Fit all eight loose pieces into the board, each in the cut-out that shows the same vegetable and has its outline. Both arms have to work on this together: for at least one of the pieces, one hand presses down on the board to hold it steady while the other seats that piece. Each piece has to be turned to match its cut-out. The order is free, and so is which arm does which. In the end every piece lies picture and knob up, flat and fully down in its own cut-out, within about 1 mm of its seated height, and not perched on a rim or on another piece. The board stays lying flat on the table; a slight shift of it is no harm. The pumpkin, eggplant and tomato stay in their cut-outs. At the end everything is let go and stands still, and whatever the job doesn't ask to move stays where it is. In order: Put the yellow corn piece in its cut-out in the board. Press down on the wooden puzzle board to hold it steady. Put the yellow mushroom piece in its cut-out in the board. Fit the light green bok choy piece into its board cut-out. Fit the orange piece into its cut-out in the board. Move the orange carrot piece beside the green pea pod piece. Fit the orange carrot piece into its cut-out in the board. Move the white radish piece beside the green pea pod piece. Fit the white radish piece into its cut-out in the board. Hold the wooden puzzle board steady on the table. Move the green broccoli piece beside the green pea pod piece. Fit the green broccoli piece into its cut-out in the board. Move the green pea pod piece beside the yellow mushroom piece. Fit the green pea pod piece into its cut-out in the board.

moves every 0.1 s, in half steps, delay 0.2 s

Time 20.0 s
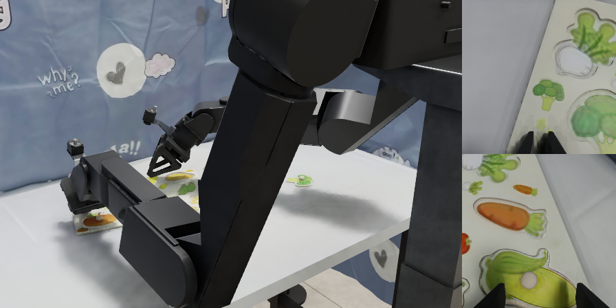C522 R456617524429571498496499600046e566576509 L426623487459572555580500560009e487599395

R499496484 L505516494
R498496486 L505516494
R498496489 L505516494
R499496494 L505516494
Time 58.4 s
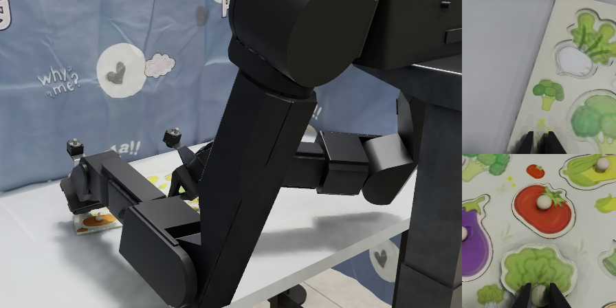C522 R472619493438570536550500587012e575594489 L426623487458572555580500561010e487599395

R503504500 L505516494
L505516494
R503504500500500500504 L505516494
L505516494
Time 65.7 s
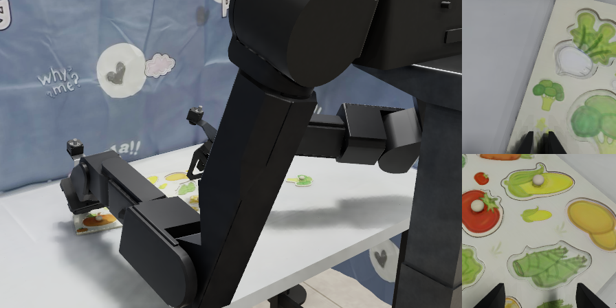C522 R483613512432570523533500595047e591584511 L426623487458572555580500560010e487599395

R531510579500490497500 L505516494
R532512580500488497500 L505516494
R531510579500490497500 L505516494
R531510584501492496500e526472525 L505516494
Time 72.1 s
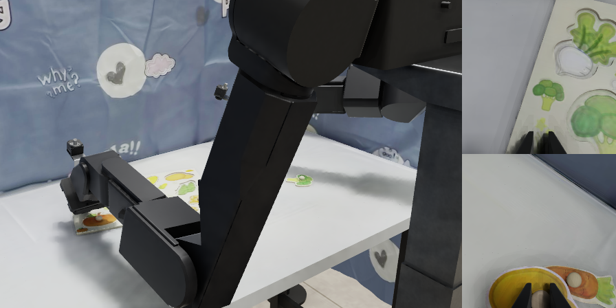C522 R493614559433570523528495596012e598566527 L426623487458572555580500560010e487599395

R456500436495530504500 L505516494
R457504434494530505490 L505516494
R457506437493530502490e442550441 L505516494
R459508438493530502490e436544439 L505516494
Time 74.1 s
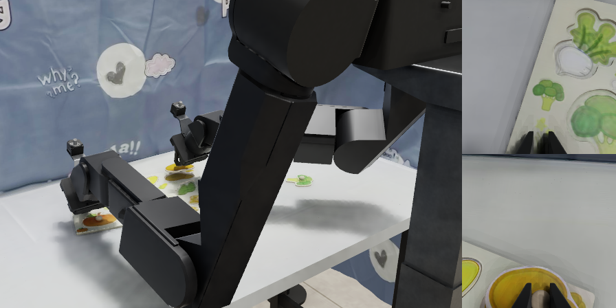C522 R471617536452569555575499567012e568583502 L426623487458572555580500560010e487599395

R507518490496500499504e506502502 L505516494
R508514493497498498490 L505516494
R507508500 L505516494
R507506500498502499504 L505516494
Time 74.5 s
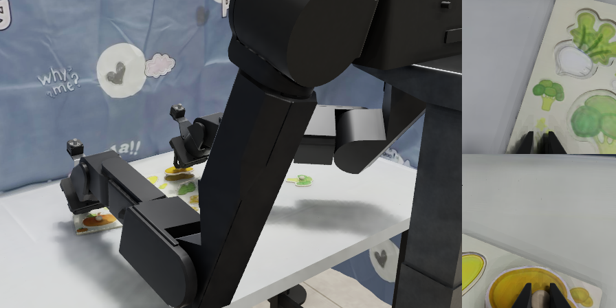C522 R471618534452569554574500567012e568583502 L426623487458572555580500560010e487599395

R507506500 L505516494
R506506499498500499490 L505516494
R504506501 L505516494
R503502502500500500504 L505516494
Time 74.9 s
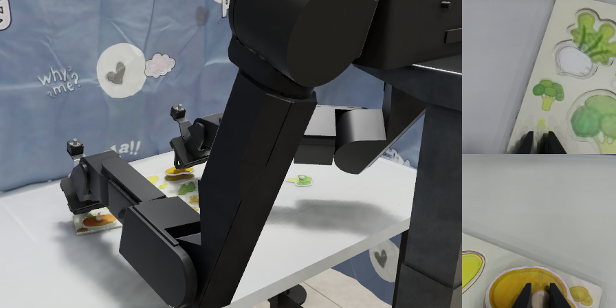C522 R471619534452570553575500567012e568583502 L426623487458572555580500560010e487599395

L505516494
R500500497500500500490 L505516494
L505516494
R496504495 L505516494
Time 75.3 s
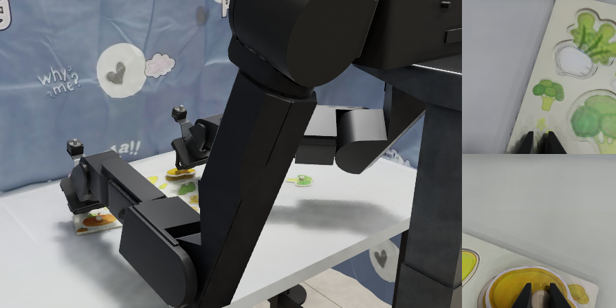C522 R472619534453570553575500567012e569583502 L426623487458572555580500560010e487599395

R494506491499500502504 L505516494
R496508489 L505516494
R496510492498500499490 L505516494
R495508494 L505516494
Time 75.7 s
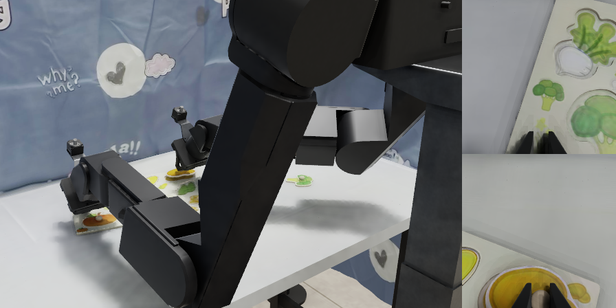C522 R472620534452570553575500567012e569584502 L426623487458572555580500560010e487599395

R493506492499500502504 L505516494
R493504490 L505516494
R494506488497500500490e493494502 L505516494
R494506488e493494502 L505516494
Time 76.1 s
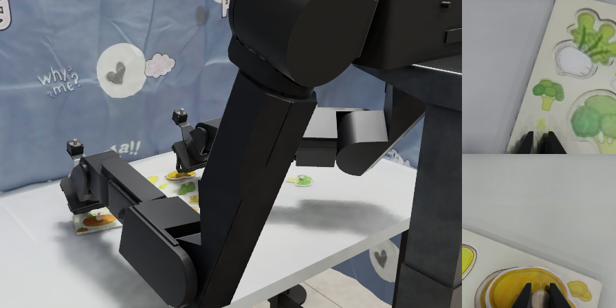C522 R472621534452570554575500566012e569584502 L426623487458572555580500560010e487599395

R494506491 L505516494
R498504496 L505516494
R500506497500498497504 L505516494
R498504496 L505516494
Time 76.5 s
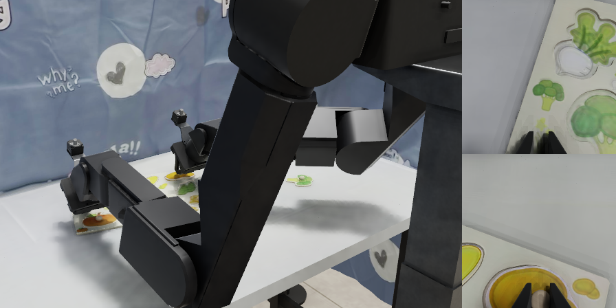C522 R471621533452570553575501566012e568583502 L426623487458572555580500560010e487599395

R496504495500498497490 L505516494
R496504495 L505516494
R498504496501500498504 L505516494
R498504499 L505516494
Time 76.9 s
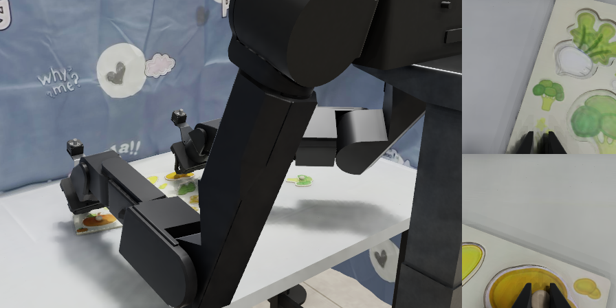C522 R471621533452570553575501566012e568583502 L426623487458572555580500560010e487599395

R498506499500500497490 L505516494
R500506500 L505516494
R498502499501500498490 L505516494
R496500499502500501490 L505516494
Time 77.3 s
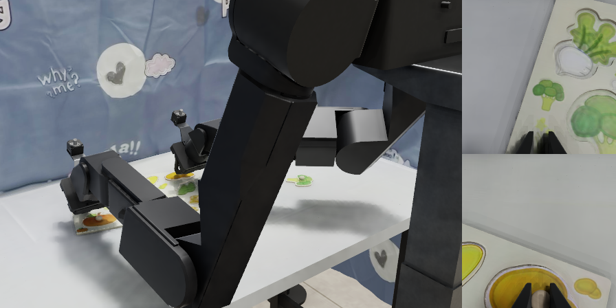C522 R471621533452570553575501566012e568583502 L426623487458572555580500560010e487599395

R496502499 L505516494
R494502498500498500490 L505516494
R497502498 L505516494
L505516494
R496498499 L505516494
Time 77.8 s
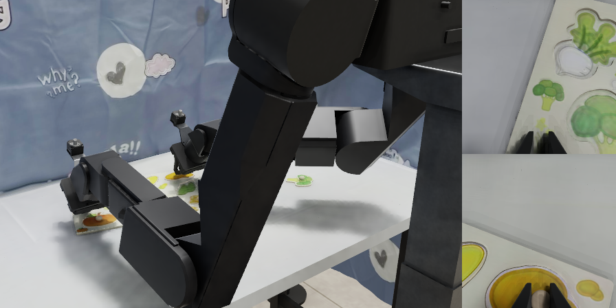C522 R471621532451570553574500567012e568583502 L426623487458572555580500560010e487599395

L505516494
L505516494
L505516494
L505516494
L505516494
L505516494
R496494502502500501514 L505516494
R495490504502500504506 L505516494
R493482502502500504506 L505516494
R492472504504500505500 L505516494
R490456507506500509507 L505516494
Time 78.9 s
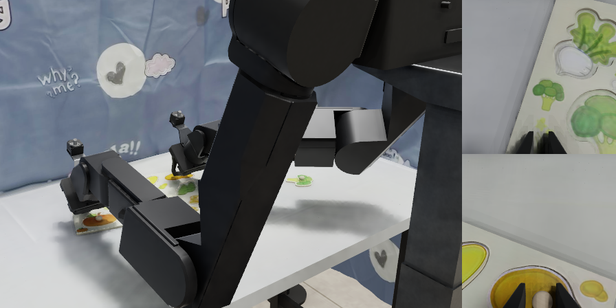C522 R470622532451569553574500567019e568583502 L426623487458572555580500560010e487599395

R484440511507498513507 L505516494
R505442536507500510526 L505516494
R529454565505504504523 L505516494
R538468569504506501513 L505516494
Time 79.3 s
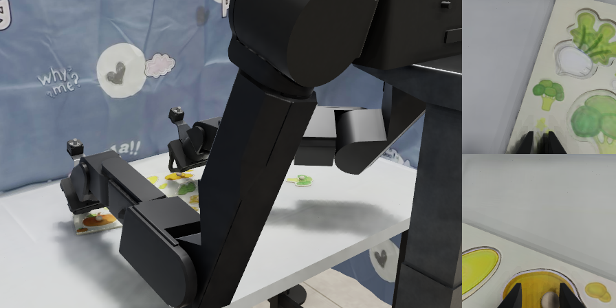C522 R468617531448567553573503568034e569583503 L426623487458572555580500560010e487599395

R543480573503508500500 L505516494
R538482562 L505516494
R541480569503504500500 L505516494
R549482580504508498500 L505516494
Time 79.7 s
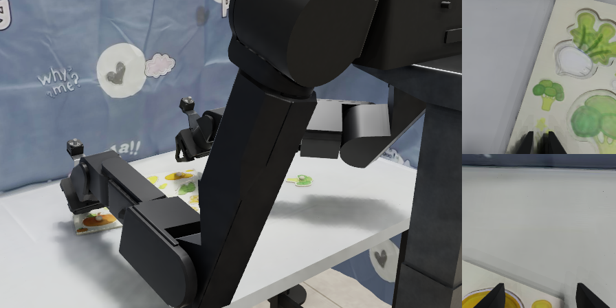C522 R476616542451568554575503566047e574581508 L426623487458572555580500560010e487599395

R548484582503506500500 L505516494
R544488574501506498500 L505516494
R549494575502508497500 L505516494
R543494566502506497500 L505516494
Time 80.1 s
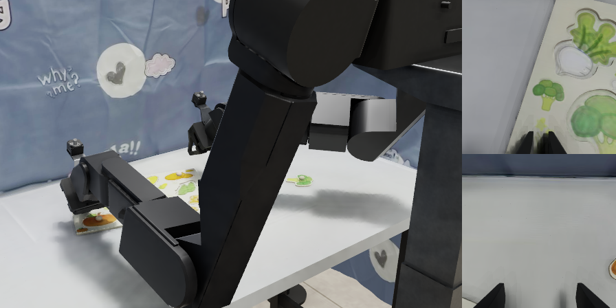C522 R484615554453570554577502564047e579580512 L426623487458572555580500560010e487599395

R538494556501506498500 L505516494
R530492550 L505516494
R523490543 L505516494
R521490539 L505516494
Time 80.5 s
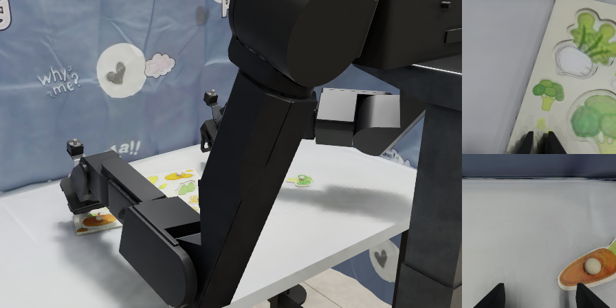C522 R490617562456572554578501562047e583578515 L426623487458572555580500560010e487599395

R520492533 L505516494
R519492532 L505516494
R517492531 L505516494
R515492529 L505516494
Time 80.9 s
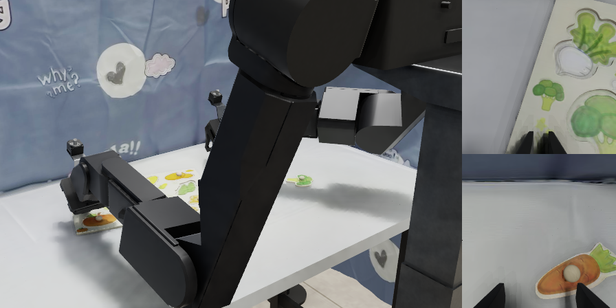C522 R492618565456571554579501562047e585578516 L426623487458572555580500560010e487599395

R517492531 L505516494
R517490528 L505516494
R512486524 L505516494
R508484519 L505516494
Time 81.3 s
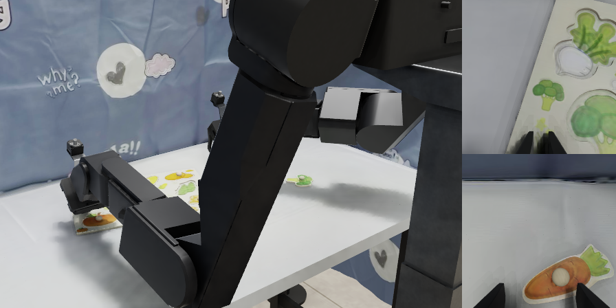C522 R493620567456572554579501562047e586578517 L426623487458572555580500560010e487599395

R507484518 L505516494
R505482516 L505516494
R507484518 L505516494
R505486514 L505516494
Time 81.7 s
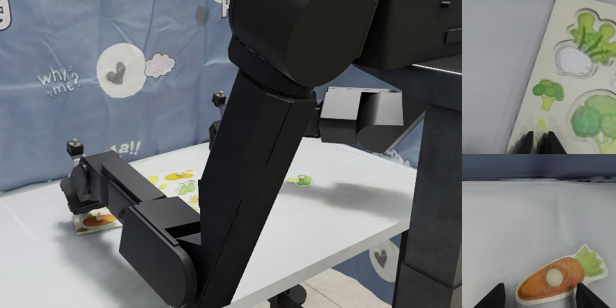C522 R494620568456572555579501561047e586577517 L426623487458572555580500560010e487599395

R502490507 L505516494
R499496502 L505516494
R497496500 L505516494
R497496500 L505516494
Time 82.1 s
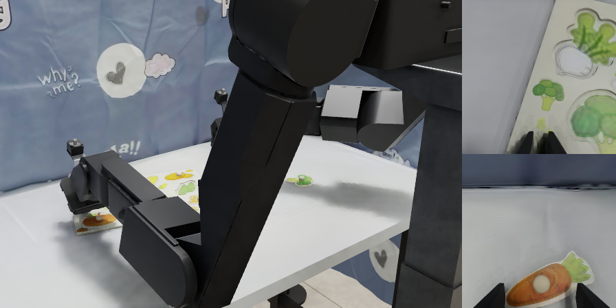C522 R495618570457571556579500561047e587577518 L426623487458572555580500560010e487599395

R498496499 L505516494
L505516494
L505516494
L505516494
L505516494
R496506505500502497500 L505516494
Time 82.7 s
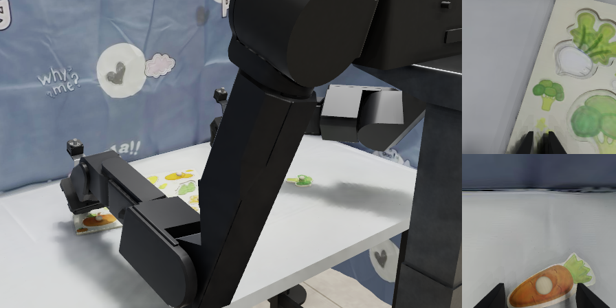C522 R495618570456570556579501561047e586577518 L426623487458572555580500560010e487599395

R494510508 L505516494
R492508507 L505516494
R491516498 L505516494
R488520493 L505516494
R489522494 L505516494
R492520497498500499484 L505516494
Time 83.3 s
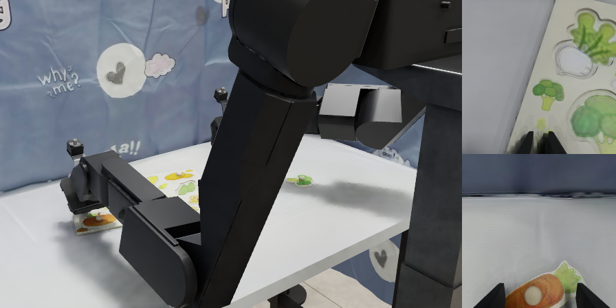C522 R495619572458570557580499560047e586576518 L426623487458572555580500560010e487599395

R494518495498500499484 L505516494
R494512495497500500491 L505516494
R492508491 L505516494
R493506492 L505516494
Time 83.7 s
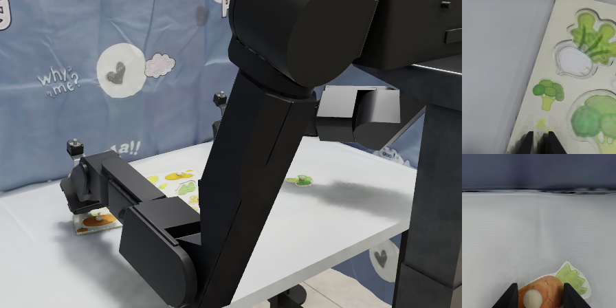C522 R495621572458570557580499560030e585576518 L426623487458572555580500560010e487599395

R493506492 L505516494
R493506492 L505516494
R493506492 L505516494
R493504492 L505516494
R497504498 L505516494
L505516494
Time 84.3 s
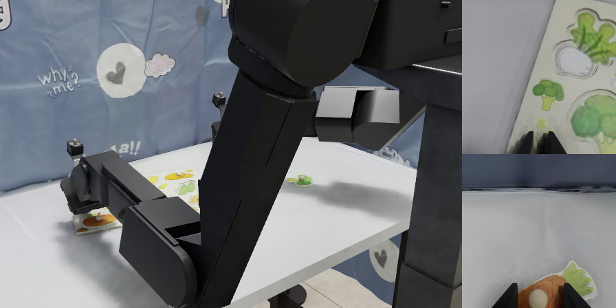C522 R494622571457571557580500560030e584576517 L426623487458572555580500560010e487599395

L505516494
L505516494
L505516494
R498504499500498500500 L505516494
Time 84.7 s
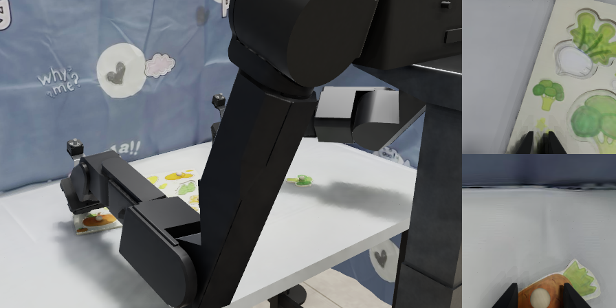C522 R494622572458571557580499560030e584576517 L426623487458572555580500560010e487599395

R498510499498496499500 L505516494
R503510500 L505516494
R503504502 L505516494
R503502502500500500477 L505516494
R504502501500500500477 L505516494
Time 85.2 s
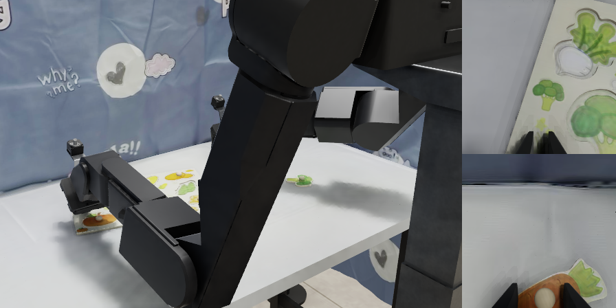C522 R493623571457571555579500562030e584576517 L426623487458572555580500560010e487599395

R504502501501502498488 L505516494
R504502501 L505516494
R503504500 L505516494
L505516494
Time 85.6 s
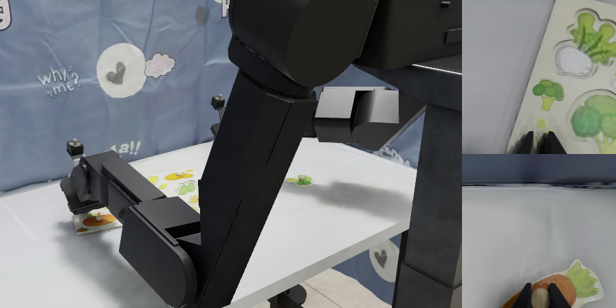C522 R493623571457571556579500561012e584576517 L426623487458572555580500560010e487599395

R499476504505500504490 L505516494
R494448508510502507490 L505516494
R499440479508498506490 L505516494
R510444454503494502490 L505516494
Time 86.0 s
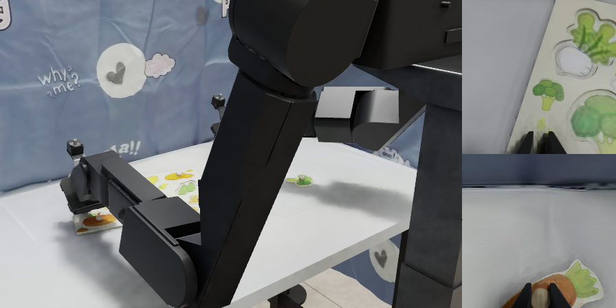C522 R492620571456569557579500561012e585576517 L426623487458572555580500560010e487599395

R512462458503494502490 L505516494
R515496441502492501490 L505516494
R519510426500492497490 L505516494
R523510420500490497490 L505516494
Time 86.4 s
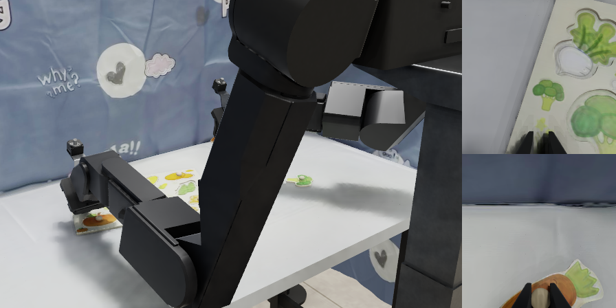C522 R494611565454568558579501562012e589578517 L426623487458572555580500560010e487599395

R521504423500490500490 L505516494
R521500423500492500490 L505516494
R521504423500492500490e530530470 L505516494
R519506419498490499490e530530467 L505516494
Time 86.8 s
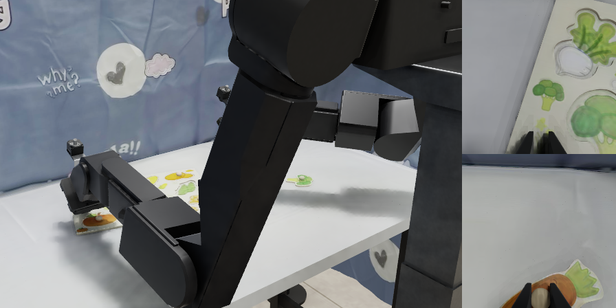C522 R498612551453569555576500565012e594582513 L426623487458572555580500560010e487599395

R521510416496492499490 L505516494
R518500423499494502490 L505516494
R519500419499492502490 L505516494
R522506419498490499490 L505516494
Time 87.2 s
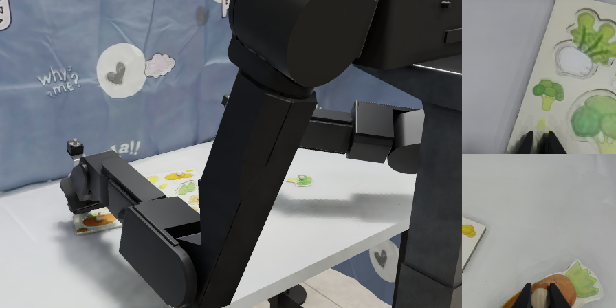C522 R501613537451570553573500568012e598587508 L426623487458572555580500560010e487599395

R525508421498490499490 L505516494
R522512429498492499490 L505516494
R520516437 L505516494
R518518446498494499490 L505516494
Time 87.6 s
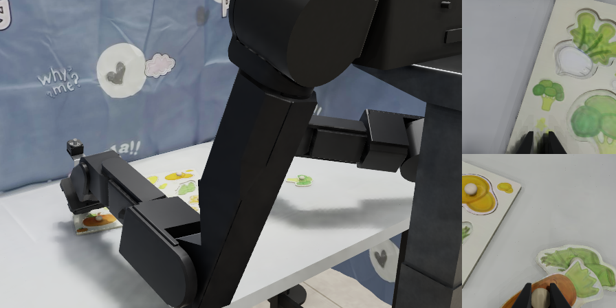C522 R504614523449570550570500572012e602590504 L426623487458572555580500560010e487599395

R514514453 L505516494
R510508467 L505516494
R507514480 L505516494
R506520489 L505516494
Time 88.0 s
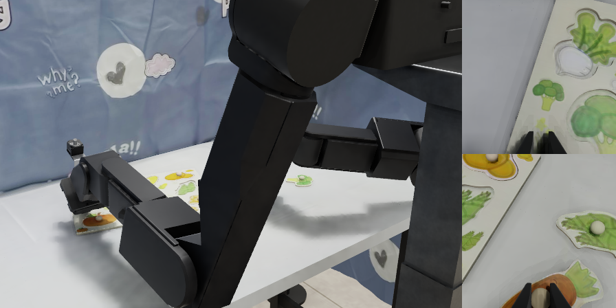C522 R507616516448571548568500573012e604592501 L426623487458572555580500560010e487599395

R507526490 L505516494
R506528492 L505516494
R508528493 L505516494
R506522492 L505516494
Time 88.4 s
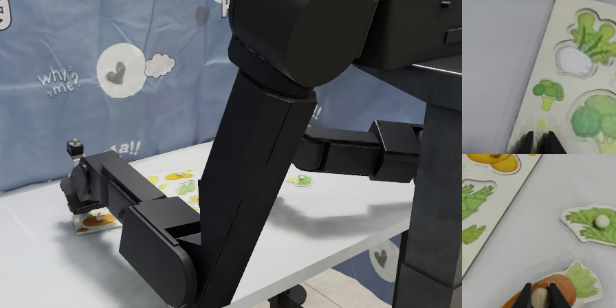C522 R507618515448570549568500573012e604593500 L426623487458572555580500560010e487599395

R506522492 L505516494
R503522492 L505516494
R504520491 L505516494
R504514491 L505516494
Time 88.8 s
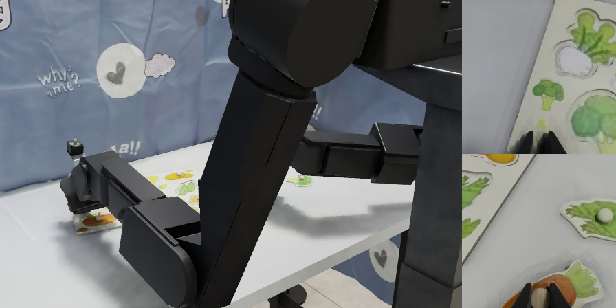C522 R507621516448570549568499573012e605593500 L426623487458572555580500560010e487599395

R502508491 L505516494
R502508491 L505516494
R502508491 L505516494
R502508491 L505516494
R502506494 L505516494
R501504496 L505516494
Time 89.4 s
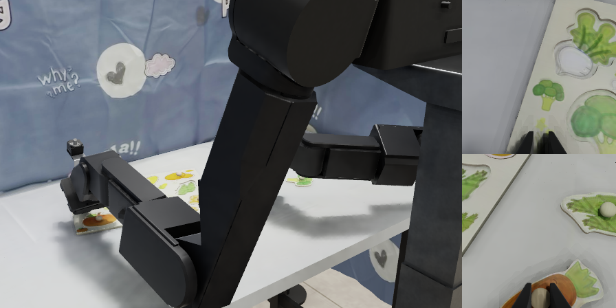C522 R507622515448570549568499573012e605594499 L426623487458572555580500560010e487599395

Re502506491 L505516494
L505516494
L505516494
R502498504 L505516494
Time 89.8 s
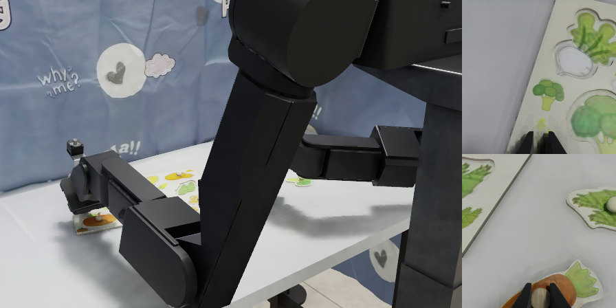C522 R507623514448571547568500574012e605594498 L426623487458572555580500560010e487599395

R501496506 L505516494
R501498506 L505516494
R501498506501500498514 L498504499498500499500
R502498504501500498506 L495492504500500500500
